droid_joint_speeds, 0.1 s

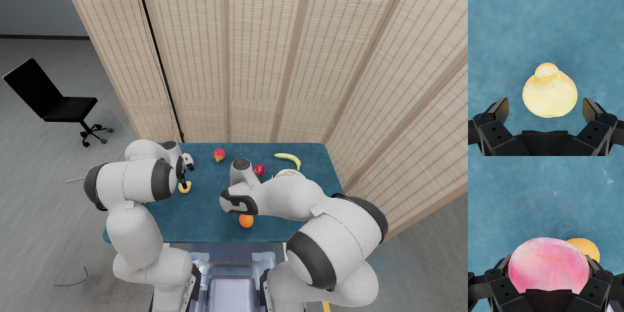R joints 21 -9 13 -154 4 145 2, 339 -23 148, -1 0 -100, -28 -96 0, 75. L joints -1 11 8 -141 -4 153 24, 477 311 82, 0 0 -100, -85 -52 0, 85. Camera -114 -16 1083, 63 3 -78, 6 -100 1

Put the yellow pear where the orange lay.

[0.18, 0.59, 0.21, 0.54, -0.24, 0.01, 0.05, 0.59, 0.08, -0.34, 0.20, -0.08, 0.05, -0.25, -0.16, 0.00]
